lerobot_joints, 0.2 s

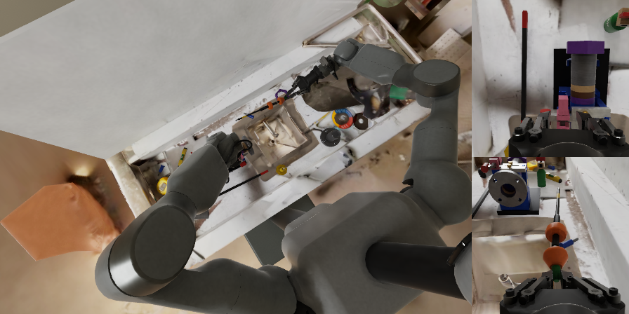R joints 19 38 -91 50 68 26 -70, 540 -275 128, 5 77 -63, 100 -6 0, 13. L joints 112 69 -57 -110 105 -25 -28, 399 113 209, -1 -9 -100, 100 -4 0, 40. Camera 264 182 1069, 16 -9 -98, -52 -85 0
{"right_j1.pos": 18.7, "right_j2.pos": 37.9, "right_j3.pos": -91.5, "right_j4.pos": 49.5, "right_j5.pos": 68.0, "right_j6.pos": 26.3, "right_j7.pos": -69.5, "right_grip.pos": 14, "left_j1.pos": 112.0, "left_j2.pos": 68.6, "left_j3.pos": -57.1, "left_j4.pos": -110.0, "left_j5.pos": 104.5, "left_j6.pos": -25.3, "left_j7.pos": -28.4, "left_grip.pos": 45}

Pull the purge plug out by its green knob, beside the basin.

{"right_j1.pos": 16.3, "right_j2.pos": 43.6, "right_j3.pos": -90.6, "right_j4.pos": 47.8, "right_j5.pos": 68.7, "right_j6.pos": 25.0, "right_j7.pos": -66.3, "right_grip.pos": 0, "left_j1.pos": 112.0, "left_j2.pos": 68.6, "left_j3.pos": -57.1, "left_j4.pos": -110.0, "left_j5.pos": 104.5, "left_j6.pos": -25.3, "left_j7.pos": -28.4, "left_grip.pos": 45}
